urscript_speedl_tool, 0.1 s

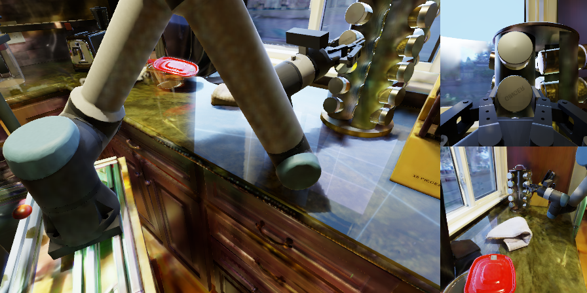R 307 122 600, 83 -23 50, 52 0 -86, 41. Camera 355, -3 57 82, 100 5 0

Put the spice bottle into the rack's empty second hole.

speedl(in_tool([0.000, 0.000, 0.000, 0.00, 0.00, 0.00]), a=5)
rq_move(233)
